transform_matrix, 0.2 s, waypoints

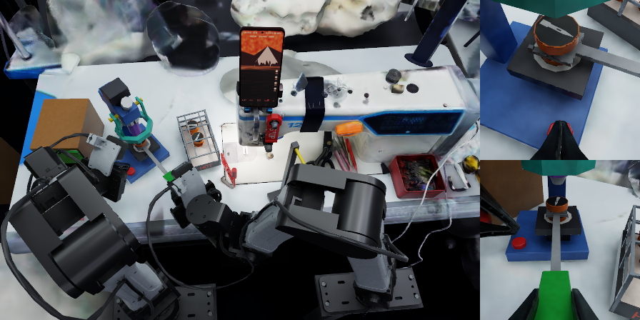R 248 179 81, 78 56 -28, 59 -81 0, 22. L 307 301 57, 65 -40 -64, -51 -86 0, 0. Camera -105 65 826, 47 -4 -88, -8 -100 0
right matrix: 0.226 0.588 0.776 0.248 0.170 -0.809 0.563 0.179 0.959 0.005 -0.283 0.081; gripper: 0.022
left matrix: 0.553 -0.515 0.655 0.307 -0.329 -0.857 -0.395 0.301 0.765 0.003 -0.644 0.057; gripper: 0.000

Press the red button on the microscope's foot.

right matrix: 0.226 0.588 0.777 0.247 0.170 -0.809 0.563 0.179 0.959 0.005 -0.283 0.081; gripper: 0.000
left matrix: 0.539 -0.514 0.667 0.311 -0.342 -0.857 -0.384 0.304 0.769 -0.021 -0.638 0.048
